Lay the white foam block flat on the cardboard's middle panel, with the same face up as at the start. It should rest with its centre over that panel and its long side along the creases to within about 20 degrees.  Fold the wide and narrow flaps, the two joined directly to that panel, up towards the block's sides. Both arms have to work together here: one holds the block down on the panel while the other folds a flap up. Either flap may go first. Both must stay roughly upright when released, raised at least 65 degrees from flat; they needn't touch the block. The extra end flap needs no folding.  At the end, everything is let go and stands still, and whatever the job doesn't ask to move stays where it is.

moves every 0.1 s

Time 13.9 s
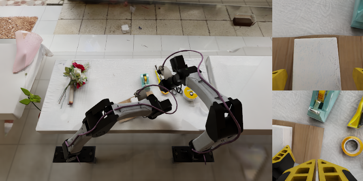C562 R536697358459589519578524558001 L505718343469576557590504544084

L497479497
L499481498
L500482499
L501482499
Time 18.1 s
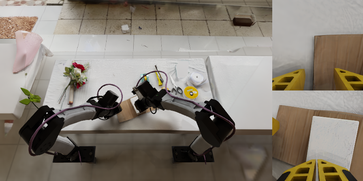C562 R505713337459589518576523561001 L474728334528591530583462540037

R519530490493502490500 L497511498
R517527491493502491500 L496512496498501501500
R515523492494502492500 L495512495497501502500
R512520494495501494500 L494512494497501502500
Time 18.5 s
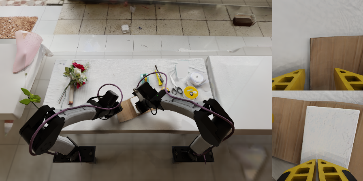C562 R506715336462591516577522560001 L474728335529591531583460539037

R511519495496501494500 L494512494496501502500
R511519495496501495500 L494512494496501502500
R511519495496501495500 L494512494496501502500
R510516496496501495500 L494512494497501502500
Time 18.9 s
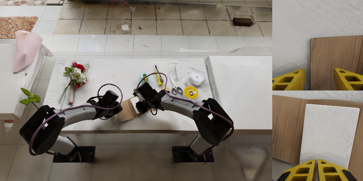C562 R507717336462591516577522560001 L474728335529591531583460539037

R509514496497501495500 L494512494497501503500
R509513495497501495500 L494512494497501503500
R508512495497501496500 L494512494496501503500
R508512495497501496500 L494512494496501503500
R509512495497501496500 L497509495497501503500
R509512495497501496500 L499505497496501503500
R509512495497501495500 L502503498496501503500
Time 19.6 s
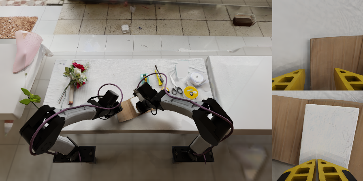C562 R507717336462591516577522560001 L474728335528591530583461540037

R509512495497501496500 L503500500497500502500
R509512495497501496500 L505499501
R509512495497501496500 L506499502
R509512495497501496500 L508499503
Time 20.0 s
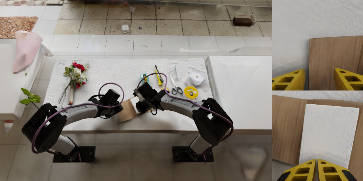C562 R507717336462591516577522560001 L475728335527592528584463540037

R509512495497501495500 L509499504
R509512495497501495500 L508494504501500498500
R509512495497501495500 L506489503503500495500
R509512495497501496500 L505485503505500492500
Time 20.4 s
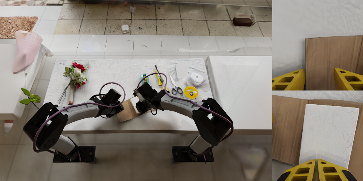C562 R507717336462591516577522560001 L476728335527592527584464541037

R509512495497501495500 L505481503506500489500
R509512495497501495500 L507475505510500483500
R509512495497501495500 L510471508513500479500
R509512495497501495500 L511469511514499475500
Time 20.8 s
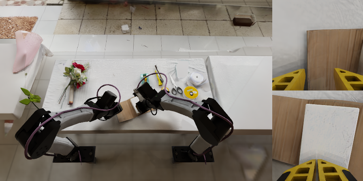C562 R507717336462591516577522560001 L475725333536588531580453539037

R509512495497501495500 L513467514516500473500
R509512495497501495500 L520464518514500477500
R509512495497501495500 L526461520512501482500
R509511495497501495500 L532462523510501487486
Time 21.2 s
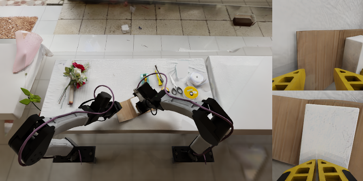C562 R507717336462591516577522560001 L478721335548579537571440537034

R509511495497501495500 L533464524509500490486
R509512495497501495500 L531470522507501492492
R508511495497501496500 L522479516506500494500
R508511495497501496500 L517483514505499495500
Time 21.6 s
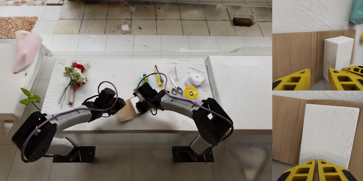C562 R507717336462591516577522560001 L484716338552576538568436535023

R509512495497501495500 L517483513505499495500
R509512495497501495500 L518482515505500495500
R509512495497501495500 L517481516506500496500
R509511495497501495500 L516482515506499496500
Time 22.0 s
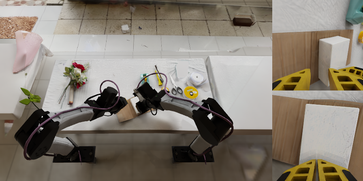C562 R507717336462591516577522560001 L487715340553576538568435535023

R509512495497501495500 L516483514506499496500
R509512495497501495500 L515484513505499497500
R509512495497501495500 L512484513505499496500
R509512495497501495500 L510484511505499496500
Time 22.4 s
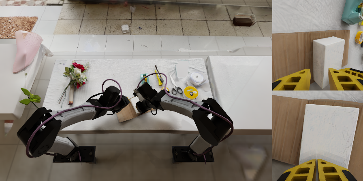C562 R507717336462591516577522560001 L490714341553575538567435535023

R509512495497501495500 L507486509505499497500
R509512495497501495500 L507487509505500497500
R509512495497501495500 L507487509505500497500
R509512495497501495500 L507487508505500497500
R509512495497501495500 L507488508505500497500
